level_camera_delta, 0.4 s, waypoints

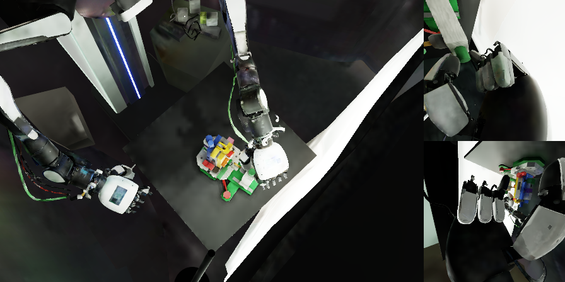R -223 1118 188, 52 61 60, -76 1 65, 55, tips 35 114 71, 39 35 78, 22 74 5, 36 74 -9, 47 74 -25. L 122 1104 214, -58 71 -40, 63 9 -77, 18, tips 42 -94 75, 42 -46 76, 28 -73 16, 41 -70 3, 56 -67 -11. Camera 1244, 0 96 27, 100 0 0

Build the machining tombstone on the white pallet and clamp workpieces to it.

R500500500500500500505t500499500i500501500 L506500497501497499525t500494502i500503501
